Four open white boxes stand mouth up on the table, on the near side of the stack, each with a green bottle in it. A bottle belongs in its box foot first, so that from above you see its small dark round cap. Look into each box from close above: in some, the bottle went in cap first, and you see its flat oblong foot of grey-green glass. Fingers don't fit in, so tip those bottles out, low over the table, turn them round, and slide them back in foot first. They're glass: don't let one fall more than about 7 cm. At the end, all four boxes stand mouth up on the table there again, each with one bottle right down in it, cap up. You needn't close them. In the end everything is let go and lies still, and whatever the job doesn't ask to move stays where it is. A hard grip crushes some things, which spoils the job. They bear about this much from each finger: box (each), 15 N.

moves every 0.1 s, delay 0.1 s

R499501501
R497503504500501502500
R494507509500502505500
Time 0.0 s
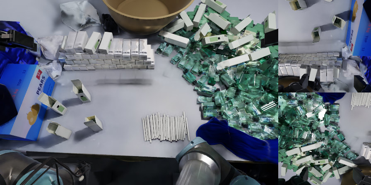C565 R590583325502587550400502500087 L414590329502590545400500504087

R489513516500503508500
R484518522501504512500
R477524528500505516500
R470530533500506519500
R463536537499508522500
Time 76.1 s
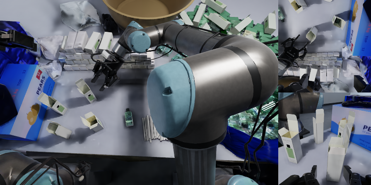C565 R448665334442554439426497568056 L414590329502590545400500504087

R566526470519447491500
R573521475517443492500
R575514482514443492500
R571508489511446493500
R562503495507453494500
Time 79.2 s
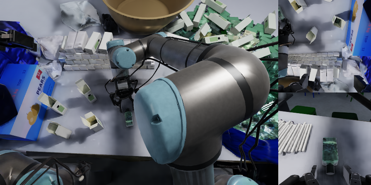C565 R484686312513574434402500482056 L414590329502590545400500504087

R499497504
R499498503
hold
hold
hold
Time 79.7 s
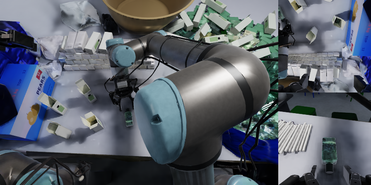C565 R483685313512575435402500482056 L414590329502590545400500504087

R501502499
R501502499
R501502499
R501502499
hold
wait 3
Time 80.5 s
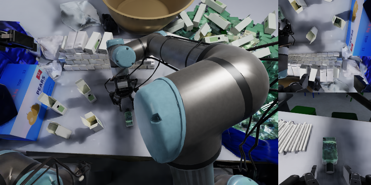C565 R483685313512574434402500482056 L414590329502590545400500504087

hold
R499499500500500500460
R499499500500500500460
R499499500500500500460
hold
R499499500500500500460
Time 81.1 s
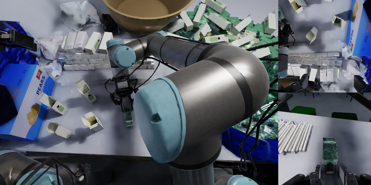C565 R483685313513574434402500482035 L414590329502590545400500504087

R499499500500500500473
R500500500500500500484
R500500500500500500484
R500500500500500500485
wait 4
R500495500
R500489500
R500484501507498504490
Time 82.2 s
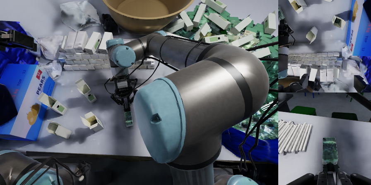C565 R483685313513574434402500482015 L414590329502590545400500504087

R500480502515496507490
R500478502522494510490
R500478502527493512490
R500477502529492513490
R500477502530492514490
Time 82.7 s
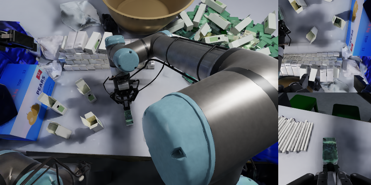C565 R483680314509584447403496478015 L414590329502590545400500504087

R500477502531491514490
R500477502531491514490
R500476502531491514490
R500476502531491514490
R500481502524494511490
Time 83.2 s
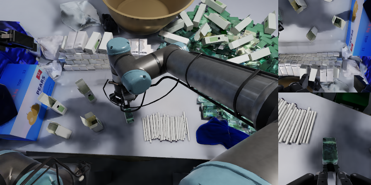C565 R483673315498598479407491466015 L414590329502590545400500504087

R500487501516496507490
R501492500509498504490
R501496500505499502490
R501498500
hold
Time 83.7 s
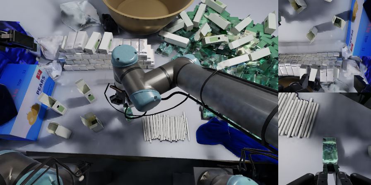C565 R483669315492599492408490462015 L414590329502590545400500504087

hold
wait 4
R498500501501499500490
R492497504504498501490
R483493509510496503490
R472487515516494505490
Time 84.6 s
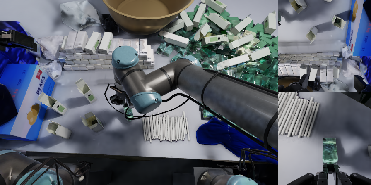C565 R482669316491600496409490460015 L414590329502590545400500504087

R462480519522492507490
R452471520528490509490
R445461520532489512490
R439451516535489514490
R437442511536489516490
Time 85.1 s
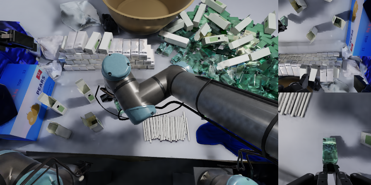C565 R471663321483597517413494451015 L414590329502590545400500504087

R437435504536489517490
R441432497535490518490
R447432492532491518490
R455436488528493517490
R464445487522494515490
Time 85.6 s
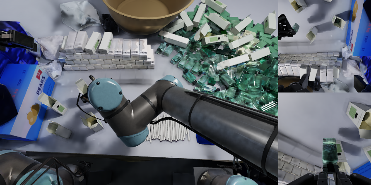C565 R451642322462578549420500439015 L414590329502590545400500504087

R475458488516496511490
R484472491510498507490
R491483495506499504490
R495491497503499502490
R498496499
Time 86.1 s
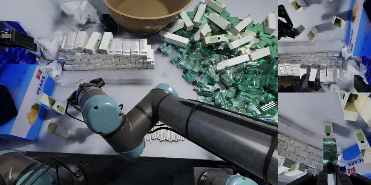C565 R445632319454568557422501437015 L414590329502590545400500504087

R499498499
hold
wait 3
R496500505
R493501510
R490501514
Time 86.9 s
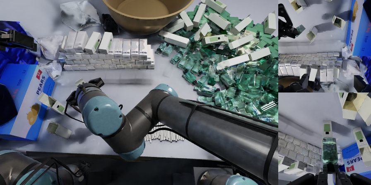C565 R444631319453567558423501436015 L414590329502590545400500504087

R487502518
R486502519500499500490
R486502519
R489502516
R490502515
